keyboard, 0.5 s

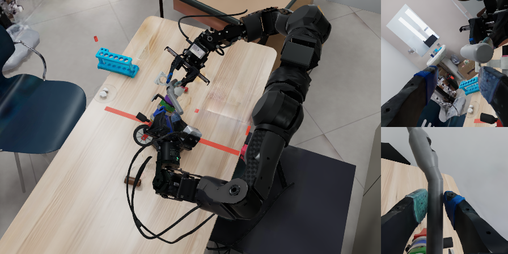R -55 915 766, -56 4 -83, -77 -39 50, 15. L -57 872 634, -1 -17 99, 67 73 13, 39. Camera 1240, 0 83 56, 100 0 0

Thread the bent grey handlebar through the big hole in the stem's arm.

R> a9 r2 s1 j1 x15 L> z15
